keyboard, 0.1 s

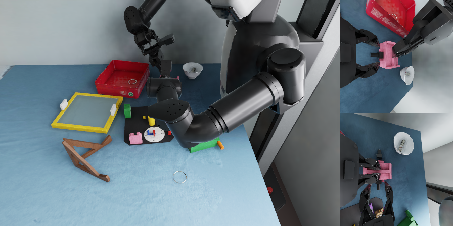R -5 647 961, 46 89 -4, -8 0 -100, 10. L -10 684 905, 6 62 78, 100 0 -7, 56. Camera 724, 0 68 73, 100 0 0

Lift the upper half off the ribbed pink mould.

R> x10 L> s2
